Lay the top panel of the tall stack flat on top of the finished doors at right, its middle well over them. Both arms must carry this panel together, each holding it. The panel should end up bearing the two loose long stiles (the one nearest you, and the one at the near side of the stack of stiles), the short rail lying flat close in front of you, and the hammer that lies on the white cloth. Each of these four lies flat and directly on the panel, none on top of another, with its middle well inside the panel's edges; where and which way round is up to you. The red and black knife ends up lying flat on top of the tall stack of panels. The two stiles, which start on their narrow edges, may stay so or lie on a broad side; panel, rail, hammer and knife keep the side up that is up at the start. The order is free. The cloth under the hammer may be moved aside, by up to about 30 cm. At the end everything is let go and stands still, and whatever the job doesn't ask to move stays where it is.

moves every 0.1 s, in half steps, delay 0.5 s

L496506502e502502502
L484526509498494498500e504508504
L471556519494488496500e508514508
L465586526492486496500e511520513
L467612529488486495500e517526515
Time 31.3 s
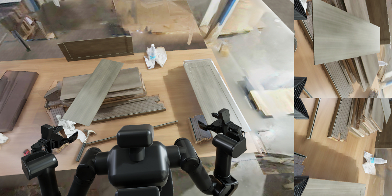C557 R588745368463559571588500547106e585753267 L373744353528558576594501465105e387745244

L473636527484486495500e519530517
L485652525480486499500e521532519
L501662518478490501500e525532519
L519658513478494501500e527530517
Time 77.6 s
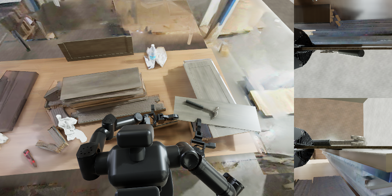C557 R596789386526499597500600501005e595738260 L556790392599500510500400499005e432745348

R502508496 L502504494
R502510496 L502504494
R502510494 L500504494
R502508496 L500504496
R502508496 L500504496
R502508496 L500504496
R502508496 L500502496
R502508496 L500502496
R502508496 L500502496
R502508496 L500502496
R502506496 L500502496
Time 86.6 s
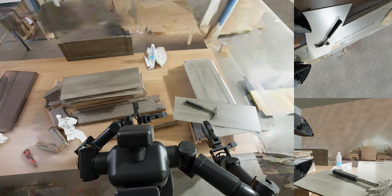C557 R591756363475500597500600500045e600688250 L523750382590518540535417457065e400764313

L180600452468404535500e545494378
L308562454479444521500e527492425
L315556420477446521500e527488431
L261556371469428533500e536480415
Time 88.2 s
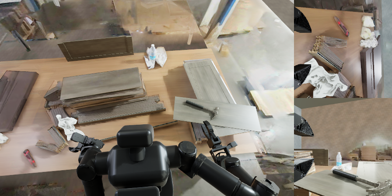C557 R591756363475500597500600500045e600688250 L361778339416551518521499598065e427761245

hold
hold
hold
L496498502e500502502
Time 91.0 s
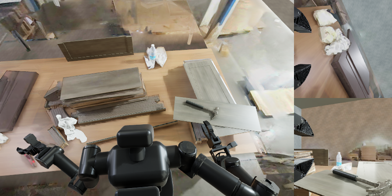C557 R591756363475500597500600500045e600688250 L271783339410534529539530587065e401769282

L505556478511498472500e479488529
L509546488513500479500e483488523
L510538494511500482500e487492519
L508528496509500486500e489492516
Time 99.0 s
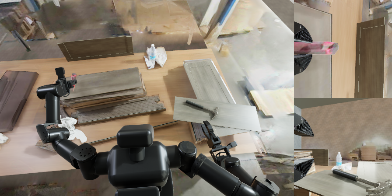C557 R591756363475500597500600500045e600688250 L348749456488564576599500515023e369717332

L500514502
L500526498
L500534498
L500526498
L500526498
L500530500
L500526498
L500522498
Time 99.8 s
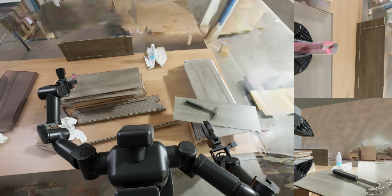C557 R591756363475500597500600500045e600688250 L348752456488564576599500516023e369718331

L500522500
L500518500
L500514498
L502510498498500500533
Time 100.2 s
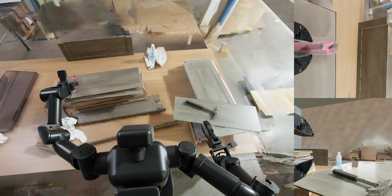C557 R591756363475500597500600500045e600688250 L348756456488564576599500516023e369720331

L502506500498500500533
L502504500498500500529
L502506500498500500513
L500506498
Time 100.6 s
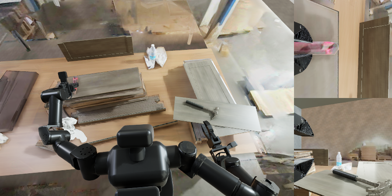C557 R591756363475500597500600500045e600688250 L348759456488564576599500516023e369721330

L502506498
L500506498
L500506498
L502494494
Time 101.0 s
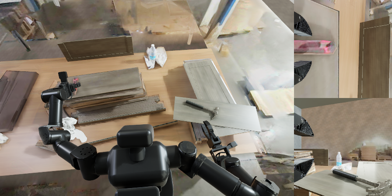C557 R591756363475500597500600500045e600688250 L348759456488564576599500516052e369721330

L502484490
L503466484
L501454478
L483446475502494500500
L465444472502488500500
L443442467500480498500
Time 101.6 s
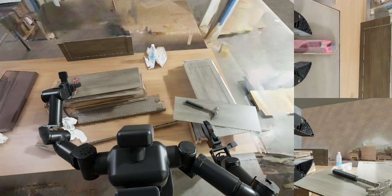C557 R591756363475500597500600500045e600688250 L348758455488564575599501515054e369721330

L427438467500474498500
L417436464500472498500
L417440464500472498500
L417440464502472500500
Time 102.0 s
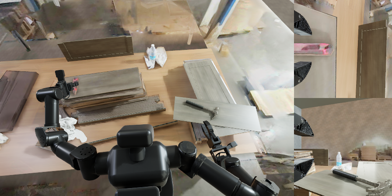C557 R591756363475500597500600500045e600688250 L346750451485564575598501518054e367718328

L421440465502472498500
L421440465500474498500e494450504
L421440467500474498500e496442506
L415440464500472500500
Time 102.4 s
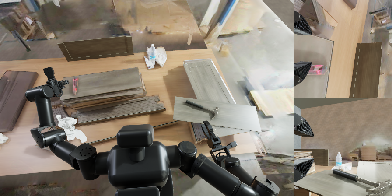C557 R591756363475500597500600500045e600688250 L330736443470564571592501538054e366713328

L419440464500472500500
L425440467500472498500
L427442467500474498500
L443452473500480498500
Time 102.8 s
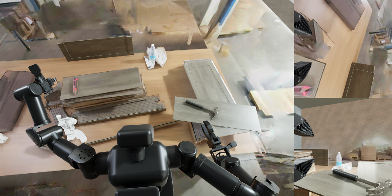C557 R591756363475500597500600500045e600688250 L313724436457564564583500555054e365705330

L457462480500484498500
L480482491500492498500
L496494498
L502504500
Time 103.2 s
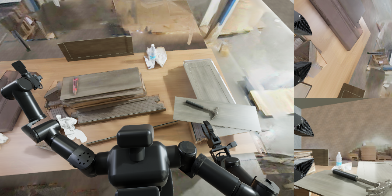C557 R591756363475500597500600500045e600688250 L296712429445564554570500571054e367693332

L504504502
L504504502
L504504502
L504504502
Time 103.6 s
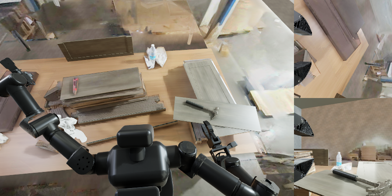C557 R591756363475500597500600500045e600688250 L291707426442564550565500576054e370684334

L502504502
L502504502
L502504500
L504504500
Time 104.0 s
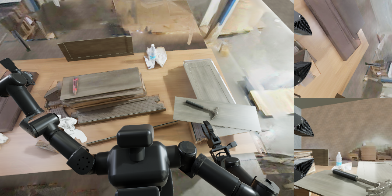C557 R591756363475500597500600500045e600688250 L291707426442564550565500576054e370684334

L504504502
L500506500
L500504500
hold
L504504502
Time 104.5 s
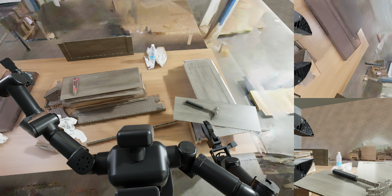C557 R591756363475500597500600500045e600688250 L291707426442564550565500576054e370684334

L502504500
L502504500
L502504500
hold
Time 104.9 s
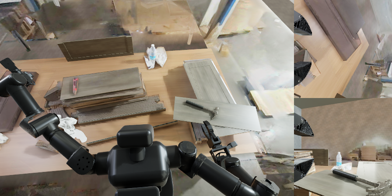C557 R591756363475500597500600500045e600688250 L291707426442564550565500576054e370684334

L502504500
L502504500
L502504500
L500504500
L500504500
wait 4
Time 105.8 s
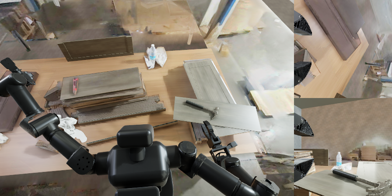C557 R591756363475500597500600500045e600688250 L291707426442564550565500576054e370684334

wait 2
R494500502500496498500e502502502
R476506507500488496500e509504512
R451512516500478492500e521508527
R425520521499466488500e528510539
R403528520499456484500e536514552
R385534515499448482500e539518566
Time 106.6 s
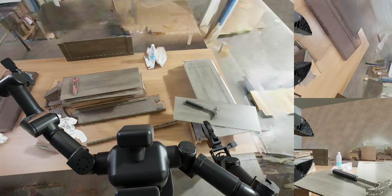C557 R591756363474500597500600500045e601688251 L291707426442564550565500576054e370683334

R374542506501440478500e541520578
R366548496503434474500e540524592
R364556486505430470500e538528602
R367560476509426470500e531534611
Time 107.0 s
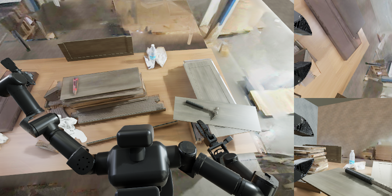C557 R576760366453504588508600500045e606690258 L291707426442564550565500576054e370683334

R375566470515424469500e523538619
R383570469521422467500e512540627
R393570471525424467500e500542628
R405572478531426467500e488542628
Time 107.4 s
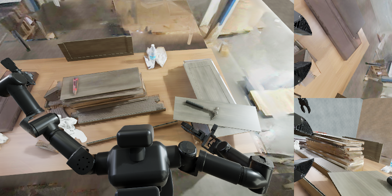C557 R549770365420515558525596509045e613695276 L291707426442564550565500576054e370683334

R413572486537428470500e474544625
R414568500541432474500e463544622
R415560514545438476500e453540618
R415550528549442480500e445538610
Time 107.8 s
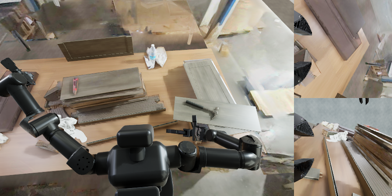C557 R525785358406533512535585539045e615703300 L291707426442564550565500576054e370683334

R410538538549448484500e438536599
R404528546548454490500e432534589
R402518546546458494500e430530579
R402508544544464496500e433526567
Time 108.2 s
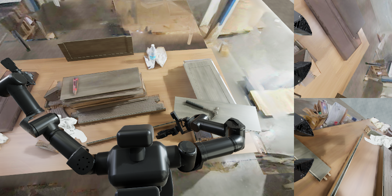C557 R510799356416551483525565572045e610710322 L291707426442564550565500576054e370683334

R406498542540472500500e438522555
R414492534534478501500e446518544
R431490527526482501500e455514532
R445490520520488503500e465510522
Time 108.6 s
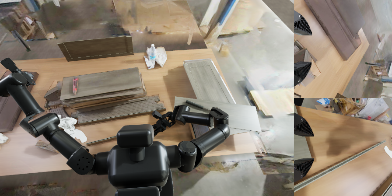C557 R490807365431568476496530595045e597718342 L291707426442564550565500576055e370683334

R467494513512494503500e479506513
R490498506e492502506
R498498504
hold
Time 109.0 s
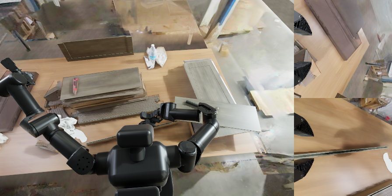C557 R473806372435574482479505598045e586721352 L291707426442564550565500576054e370683334

hold
hold
R498506502
R496512502
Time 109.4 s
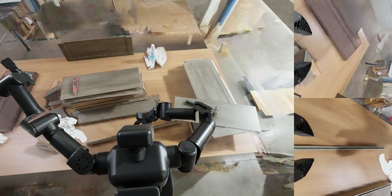C557 R469806373435574484476500597045e583722354 L291707426442564550565500576054e370683334

R492522498
R492530496
R494524494
R494524496
R490526498
R492524496
R494524496
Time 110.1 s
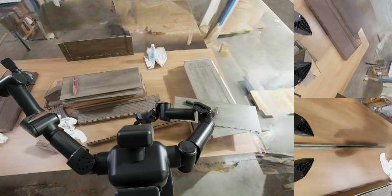C557 R468808374435574485477499597045e581724354 L291707426442564550565500576054e370683334

R492528498
R494524496
R494524494
R492524496
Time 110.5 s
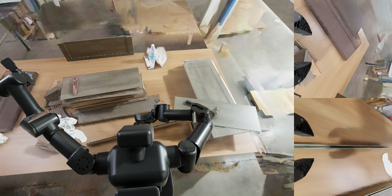C557 R466813373435574485477500597045e579726355 L291707426442564550565500576054e370683334

R494522494
R496514496
R500508500500500500460
R500504498500500500460
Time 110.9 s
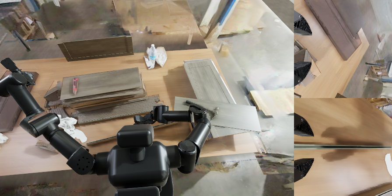C557 R465817373435574485477500597045e577729355 L291707426442564550565500576055e370683334

R502502498500500500464
R502502498498500500483
R502502498498500500489
R500502498500500500489
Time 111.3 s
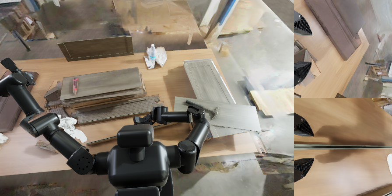C557 R464820373435574484477500597037e575730355 L291707426442564550565500576054e370683334

R500502498500500500489
R496498498
R490494496
R480488493
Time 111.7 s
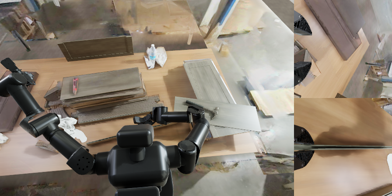C557 R464820373434574484477500597012e575731355 L291707426442564550565500576054e370683334

R472480495
R468474497
R466472497
R456466494
R446460492
R434450491
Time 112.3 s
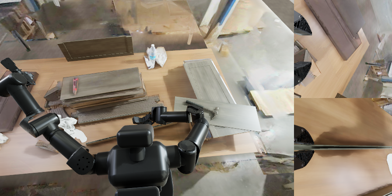C557 R461819372435574484477501597012e573730356 L291707426442564550565500576055e370683334

R432448491
R436440491
R442436491
R474418493
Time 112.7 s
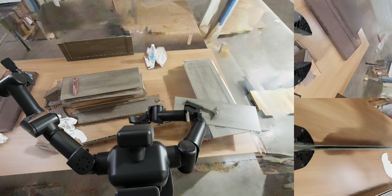C557 R454814371435575484477501597012e569730359 L291707426442564550565500576055e370683334

R502400494
R522388499
R526384501
R528382497
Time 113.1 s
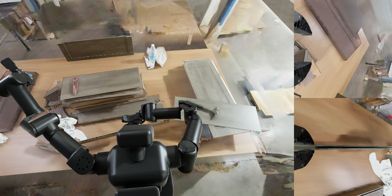C557 R442804369435575484477501597012e563727362 L291707426442564550565500576055e370683334

R528382499
R528384499
R530384499
R530384499
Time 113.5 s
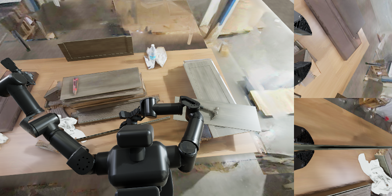C557 R445785367435574483477502597012e566718364 L291707426442564550565500576055e370683334

R530384499
R524406501
R518428501
R510462500
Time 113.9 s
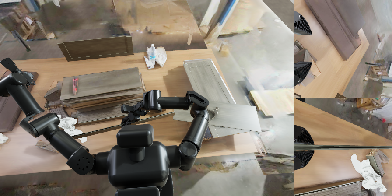C557 R451766366435574483477502597012e572709364 L291707426442564550565500576055e370683334

R502484500
hold
hold
hold
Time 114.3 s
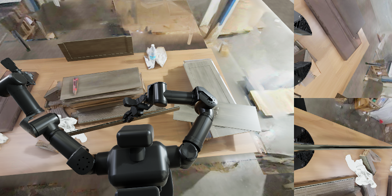C557 R457745366435574484477501597012e576699363 L291707426442564550565500576055e370683334

R504498508498502500490e504500498
R516500537494512504490e519506489
R537504580490526508490e541514476
R565514619486540509490e560522461
R600524649481552511490e572524447
R643538668479564511490e583526430
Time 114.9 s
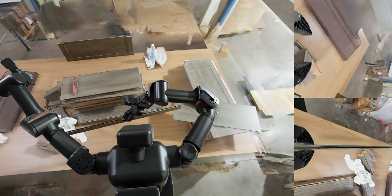C557 R458743366435574484477501597012e579697361 L291707426442564550565500576055e370683334

R694554677479572511490e588524414
R747568671482578509490e587518398
R800582649486582503490e581508387
R695554581492550500490e545502430
